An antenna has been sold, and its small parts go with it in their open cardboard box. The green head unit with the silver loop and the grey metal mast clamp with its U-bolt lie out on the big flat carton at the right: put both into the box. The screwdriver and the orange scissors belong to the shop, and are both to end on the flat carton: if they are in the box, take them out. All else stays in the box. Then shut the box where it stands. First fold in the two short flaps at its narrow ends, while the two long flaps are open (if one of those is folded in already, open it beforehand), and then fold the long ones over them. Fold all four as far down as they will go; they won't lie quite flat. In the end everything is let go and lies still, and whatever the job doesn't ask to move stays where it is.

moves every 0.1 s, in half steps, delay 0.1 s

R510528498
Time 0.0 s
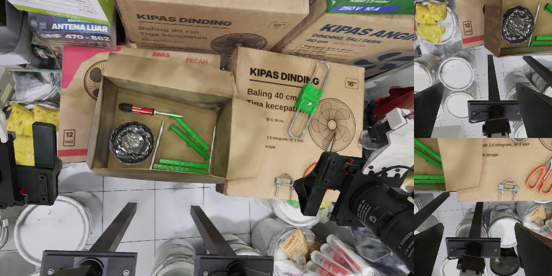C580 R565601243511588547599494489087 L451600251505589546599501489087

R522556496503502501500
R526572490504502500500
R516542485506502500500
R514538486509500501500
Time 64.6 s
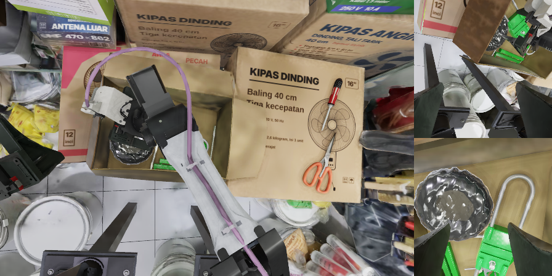C580 R479659273445581520529496596071 L448618250527585546582455535087

R562448466485526516500 L506520493501478468500
R563468452477526517500 L506520493501476468500
R559478452476524516500 L507516495499478468500
R560472454477526517500 L507518495499478468500
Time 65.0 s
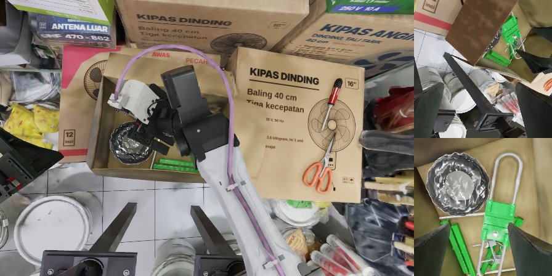C580 R491651269442578523542505591071 L447622249532581548571445545087

R561468451477526519500 L506520498501476468500
R557470453477526519500 L505520496499478468500
R558470455477526519500 L507518495501478468500
R559470452477526519500 L506518498501478468500
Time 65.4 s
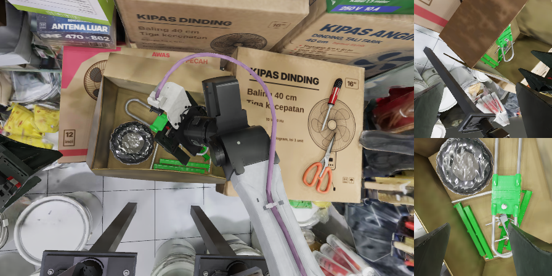C580 R502645264439575525554516583071 L446626249537578551557438553087

R554474456479524519500 L507518497501478468500
R556474462479524519500 L506518498500478466500
R561478464478524521500 L506520498499476464500
R556484468480522520500 L506516498501478468500
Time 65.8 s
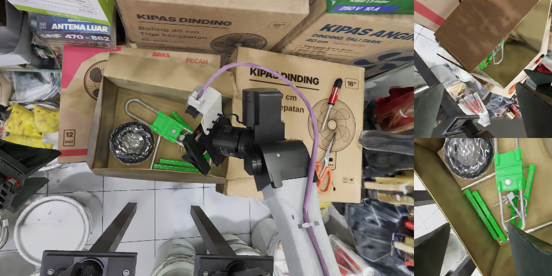C580 R513640259436572527563529572071 L445631249541573555542432560087

R559486475480524520500 L508520499500478466500
R562486478481524522500 L506522500499478464500
R558488482484520519500 L506518500497480465500
R561492492486520520505 L507520502499480464500
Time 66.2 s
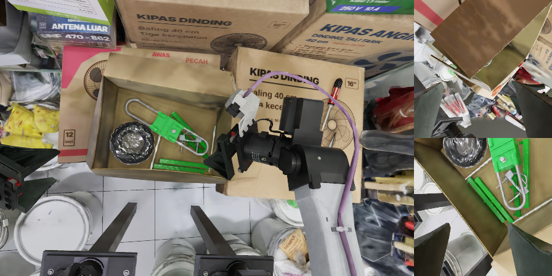C580 R526638257434570529570543557071 L445635249544568559526428564087

R564494499487520522505 L505526502498480462500
R563496508488518519500 L506526500496480461500
R566502522490518519500 L506524500496480461500
R568504528491518521500 L505524502498480462500
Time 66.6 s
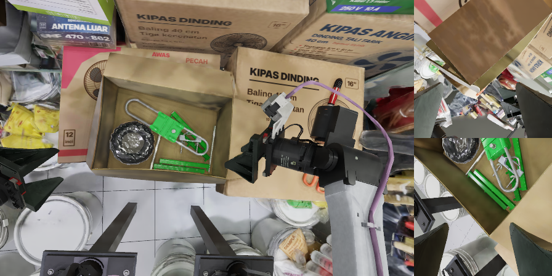C580 R539637256432565532572555542075 L445641250547561564508425566087

R573508530491518521500 L505524502498480460500
R576512531491520521507 L506526500495480459500
R577512533491520521507 L506524500495480459500
R574512532490520519500 L506524500497480458500
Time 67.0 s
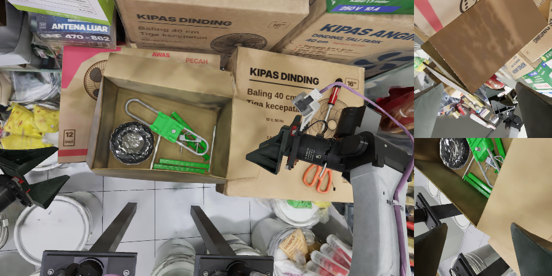C580 R553639261430561537571565528081 L444646251549555568491426566087

R575518534491522521500 L507526502496480456500
R575524534487524522500 L506528500496478455500
R560522529488520519500 L508522499494480457500
R547532529485522523505 L507522497496480455500
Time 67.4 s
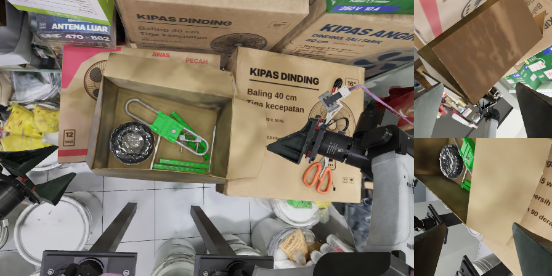C580 R564642264430558541568571516081 L444651252550548572475429565087

R534534528484524525505 L506524500496480455500
R526534522483522523500 L507520497494482457500
R511534517484518521500 L509514495493484460500
R497532516486516518500 L507508495495486465500
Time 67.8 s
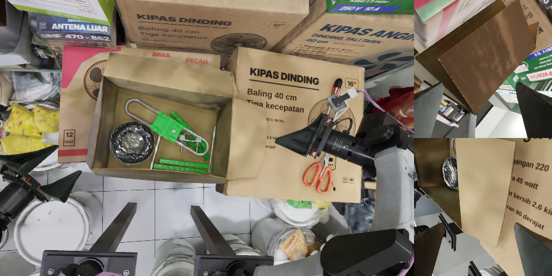C580 R569647267429555545563577505086 L443656253550542576460433563087

R489532511486514518500 L505508496496488467500
R480536499483512522500 L506506493496490472500
R480534497482510520500 L506504493496492474500
R481532496484508519500 L506502493498494477500
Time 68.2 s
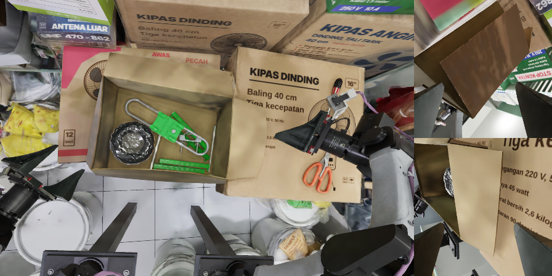C580 R569650269430553548560580500086 L443658253549538578452438561087

R482530498485508516500 L504504494498494477500
R482532498485508516500 L504504494499494479500
R481530496485506516500 L504504494497494480500
R483524496487504516500 L505500492497496482500
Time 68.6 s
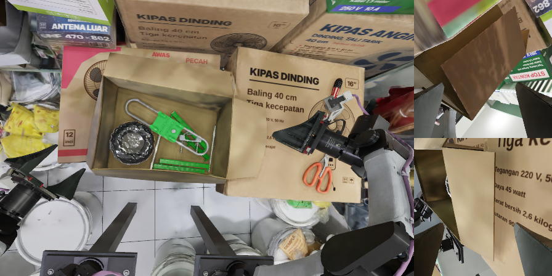C580 R569652270430552549558582495086 L443659253549536579447440560087

R485520495490502512500 L505498492499498485500
R485522495491500510500 L505498492500498489500
R487522494491500510500 L505498492500498489500
R488522496491500510500 L505498492500498489500
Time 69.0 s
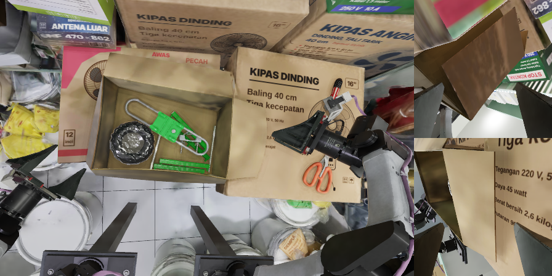C580 R569652270430552549556582494086 L443659253549536579445442560087

R488522496491500510500 L503496492500498489500
R488522496491500510500 L504496494500500489500
R488520496493500509500 L504496494501500491500
R488520496493500509500 L504496494501500491500
